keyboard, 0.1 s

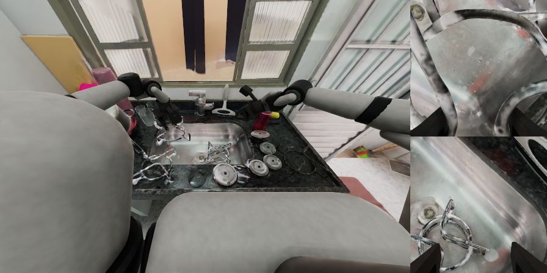R 176 341 484, -54 71 46, 65 1 76, 53. L -164 366 418, 4 100 -9, -79 -3 -61, 44. Base. Camera 488, 1 72 69, 100 -1 0

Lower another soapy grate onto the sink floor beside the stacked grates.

L> f4 w6 e1 x44
